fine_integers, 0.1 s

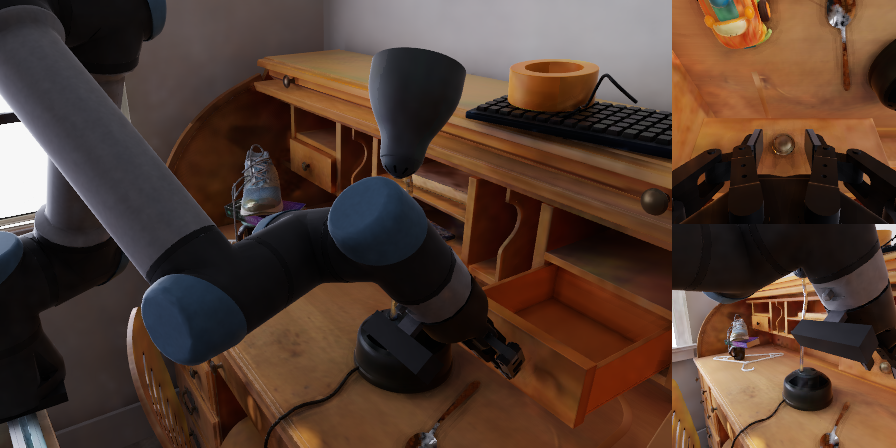R 509 -473 210, 64 0 -77, 0 100 0, 38. Camera 68 -836 622, 48 78 -41, 85 -52 0
50901,-47252,20986,-12,24492,-33,3844

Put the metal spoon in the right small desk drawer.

45681,-46802,24466,547,23983,126,3847
